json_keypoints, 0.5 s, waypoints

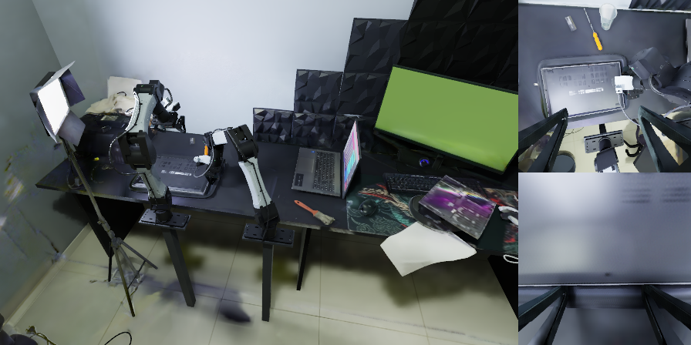R 303 102 21, 0 20 -98, 100 2 1, 98. L 267 248 297, 41 -13 -90, -6 -99 12, 98. Camera -744 -327 959, 76 14 -64, 18 -98 0
{"right": {"points": [302.3, 77.5, 138.6, 243.8, 100.2, 20.6, 361.5, 103.0, 21.5]}, "left": {"points": [217.0, 264.4, 405.1, 263.0, 189.8, 304.1, 270.4, 306.9, 290.1]}}

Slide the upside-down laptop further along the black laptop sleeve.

{"right": {"points": [302.4, 111.5, 129.6, 243.3, 140.2, 13.0, 361.4, 144.9, 14.3]}, "left": {"points": [221.8, 272.3, 405.4, 272.3, 209.6, 298.6, 273.3, 327.8, 295.2]}}
